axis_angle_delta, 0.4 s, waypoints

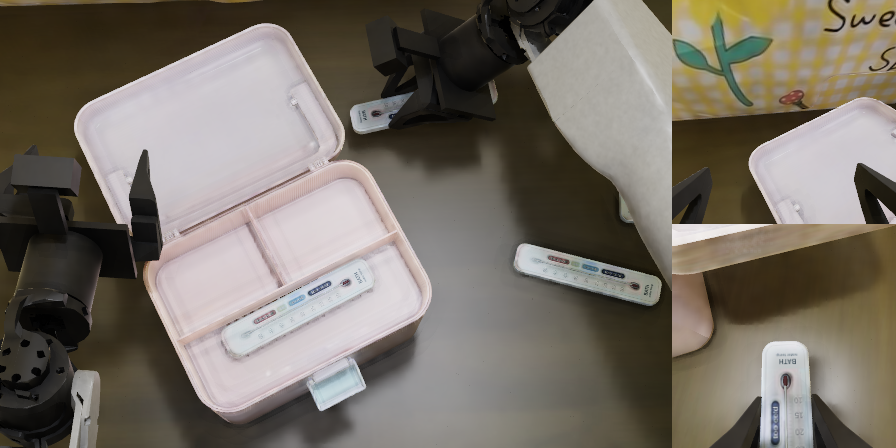R 568 -16 60, -19 60 -78, 97 21 -8, 29. L 448 242 200, 94 -1 -35, -2 -100 -1, 90. Camera 159 23 1048, 28 1 -96, 5 -100 0

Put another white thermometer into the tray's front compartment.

right position: 0.9 4.1 10.2; rotation: -0.27 0.13 -0.95 13.8; gripper: 0.0
left gripper: 8.9
